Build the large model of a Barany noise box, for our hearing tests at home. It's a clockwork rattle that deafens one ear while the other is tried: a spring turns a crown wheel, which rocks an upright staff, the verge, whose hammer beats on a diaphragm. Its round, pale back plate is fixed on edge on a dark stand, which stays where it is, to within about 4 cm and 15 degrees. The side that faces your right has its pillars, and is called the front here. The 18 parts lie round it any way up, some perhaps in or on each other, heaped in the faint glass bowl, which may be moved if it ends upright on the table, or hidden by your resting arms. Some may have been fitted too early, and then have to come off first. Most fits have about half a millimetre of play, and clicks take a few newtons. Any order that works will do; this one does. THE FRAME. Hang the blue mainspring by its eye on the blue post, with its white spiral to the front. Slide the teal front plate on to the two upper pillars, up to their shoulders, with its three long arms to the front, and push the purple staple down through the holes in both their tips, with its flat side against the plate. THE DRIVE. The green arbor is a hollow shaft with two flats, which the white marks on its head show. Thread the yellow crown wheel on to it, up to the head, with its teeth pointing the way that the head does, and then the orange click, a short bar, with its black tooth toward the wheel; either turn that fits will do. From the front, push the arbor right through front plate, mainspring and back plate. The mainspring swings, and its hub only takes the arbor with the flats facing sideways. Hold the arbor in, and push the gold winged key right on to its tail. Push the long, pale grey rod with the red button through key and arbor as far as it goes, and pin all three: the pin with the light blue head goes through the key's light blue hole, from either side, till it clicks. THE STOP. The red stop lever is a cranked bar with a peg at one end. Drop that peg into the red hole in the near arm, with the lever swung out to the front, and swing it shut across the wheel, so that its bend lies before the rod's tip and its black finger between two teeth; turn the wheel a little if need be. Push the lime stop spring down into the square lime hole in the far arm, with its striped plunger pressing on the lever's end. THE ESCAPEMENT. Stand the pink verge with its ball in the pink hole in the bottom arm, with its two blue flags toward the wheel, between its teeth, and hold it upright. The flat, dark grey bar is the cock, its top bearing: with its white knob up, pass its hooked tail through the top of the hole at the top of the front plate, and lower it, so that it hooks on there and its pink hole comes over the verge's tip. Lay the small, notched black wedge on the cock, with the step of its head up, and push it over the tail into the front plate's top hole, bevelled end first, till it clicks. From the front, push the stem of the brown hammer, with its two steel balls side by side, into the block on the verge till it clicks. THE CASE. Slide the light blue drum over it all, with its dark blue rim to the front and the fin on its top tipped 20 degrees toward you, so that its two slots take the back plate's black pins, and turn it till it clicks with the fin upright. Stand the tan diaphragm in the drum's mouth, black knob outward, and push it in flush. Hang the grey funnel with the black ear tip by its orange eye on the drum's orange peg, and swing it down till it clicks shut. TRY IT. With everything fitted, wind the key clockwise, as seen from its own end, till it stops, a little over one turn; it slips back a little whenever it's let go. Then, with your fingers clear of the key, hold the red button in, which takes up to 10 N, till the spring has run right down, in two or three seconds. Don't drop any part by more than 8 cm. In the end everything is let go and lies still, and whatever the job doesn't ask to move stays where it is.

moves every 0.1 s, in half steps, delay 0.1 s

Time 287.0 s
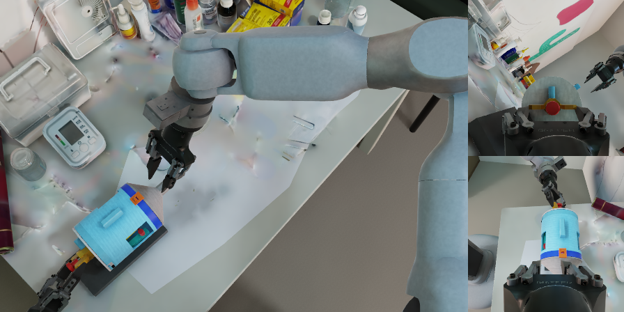C569 R463757332464586464431501573034e573666347 L423789304560487579544422455078e411739185

L500502500517526549500
L502502501514524552500
L502502501513522554500
L502502501517518556500
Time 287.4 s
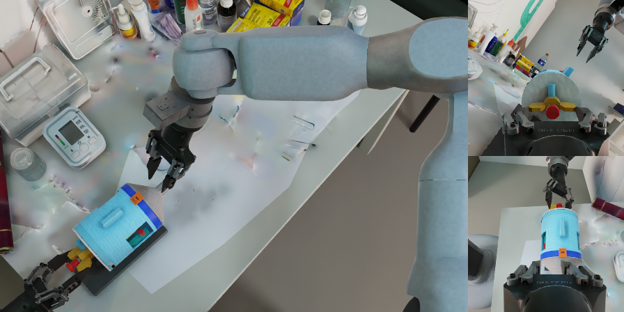C569 R463757332464586464431501573034e573666347 L423790304575505566559449438078e406734191

L502502501519512555500
L501502503523508552500
L501500503526506554500
L501500503529502553500
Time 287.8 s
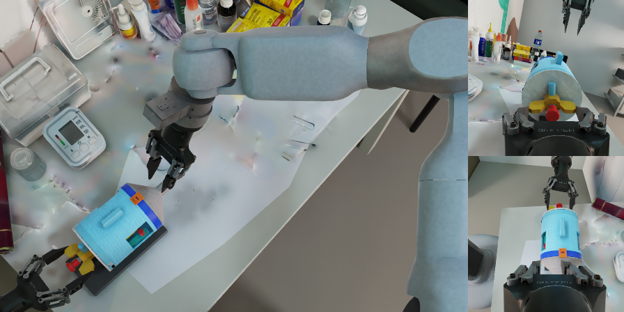C569 R463757332464586464431501573034e573666347 L423791304573525563567486427078e402726186

L501500503530500551500
L501500503534498549500
L501498503534496547500e507486443
L501498503534494547500e511490443
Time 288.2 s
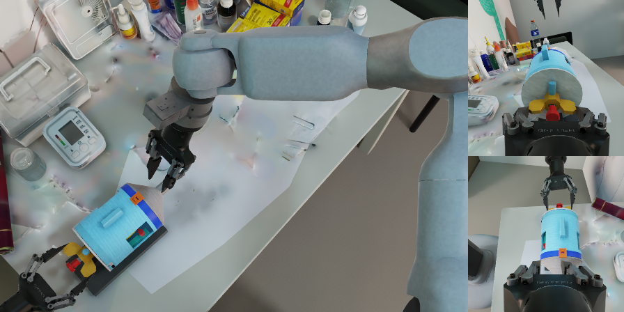C569 R463757332464586464431501573034e573666347 L423791304562534571565529429078e402720175

L501496503534494547500
L501496503535494545500
L501496503538494544500
L501496503541496543500
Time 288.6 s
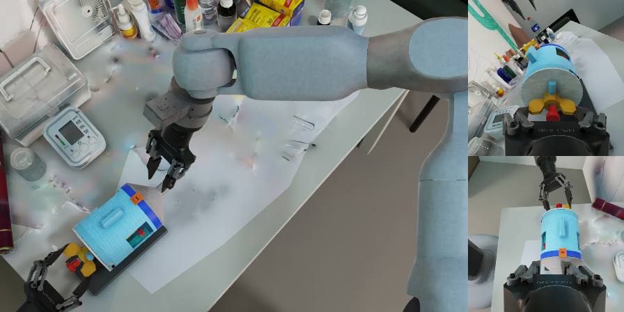C569 R463757332464586464431501573034e573666347 L422791305547533582550566445078e404719166

L502496501543498540500
L502496501544502536500
L502498501545506534500
L499498502544506536500
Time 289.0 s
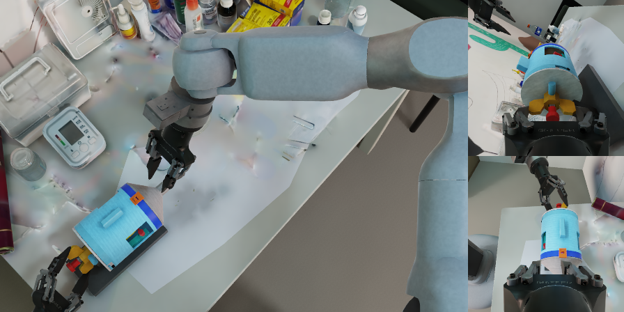C569 R463757332464586464431501573034e573666347 L422790305541518590525592470078e407723164

L499498502544504536500
L499498502544504536500
L499500502544504538500
L499500502544506538500
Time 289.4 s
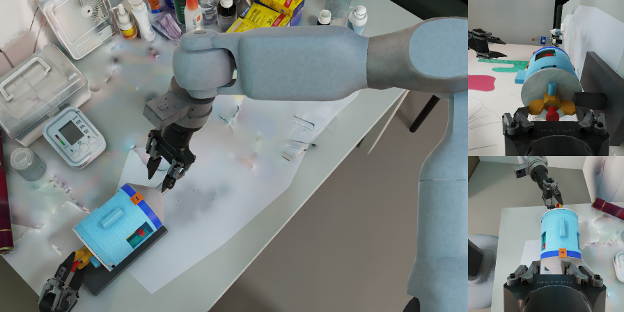C569 R463757332464586464431501573034e573666347 L422790305542503591499600497078e410730166

L500500500541508539500
L500500500535512536500
L500500500530514533500
L499500502521510524500
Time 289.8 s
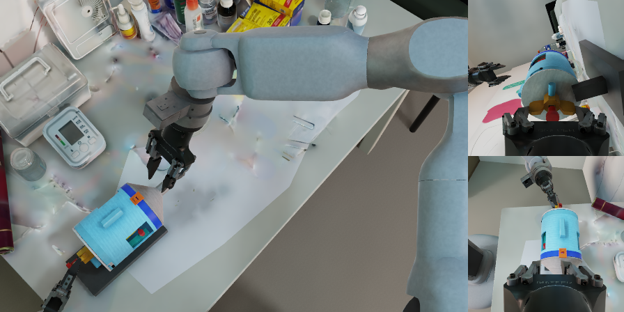C569 R463757332464586464431501573034e573666347 L422790305551490585470591528078e413738175

L499500502512506515500
L501500503512506513500
L502500501511506514500e506514519
L499500502511506514500
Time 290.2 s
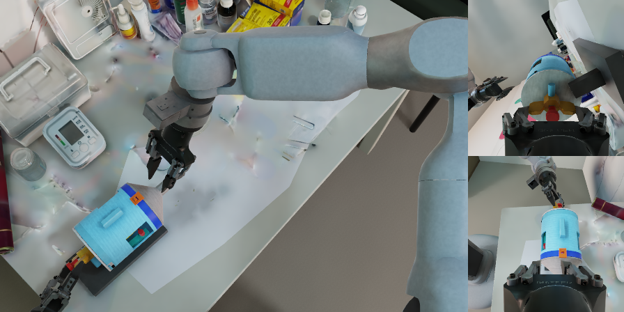C569 R463757332464586464431501573034e573666347 L422790305556489582462585537078e413740180

L499498502511506514500
L499500502507502508500
hold
hold
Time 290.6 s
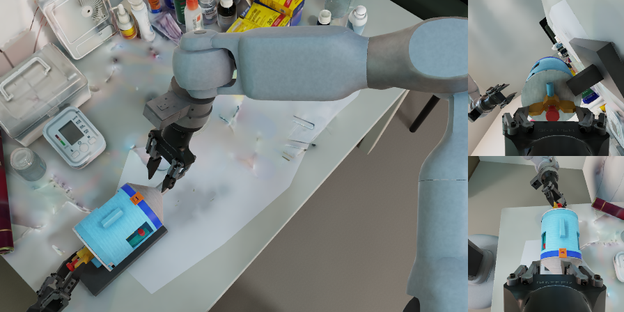C569 R463757332464586464431501573034e573666347 L422790305559489580458581542078e413741182

hold
hold
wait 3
L500500500500500500524
L500500500500500500524
